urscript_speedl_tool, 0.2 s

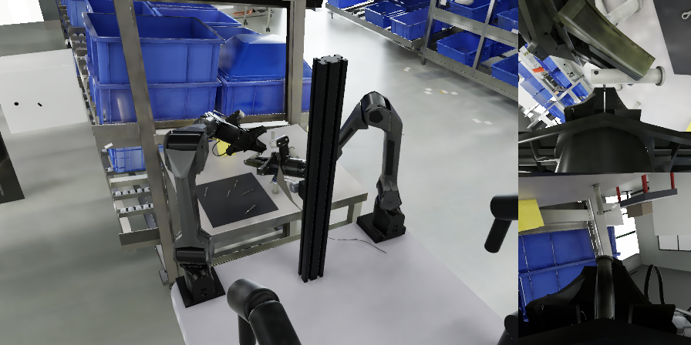R -22 749 1166, -87 14 47, -50 -21 -84, 13. L 5 727 1212, 68 60 41, -72 66 22, 1. Camera 870, 0 56 83, 100 0 0

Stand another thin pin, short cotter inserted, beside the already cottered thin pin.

speedl(in_tool([0.000, 0.000, 0.000, 0.00, 0.00, 0.00]), a=5) # right
rq_move(255) # right
speedl(in_tool([-0.002, 0.001, 0.002, -0.02, 0.02, 0.02]), a=5) # left
rq_move(255) # left
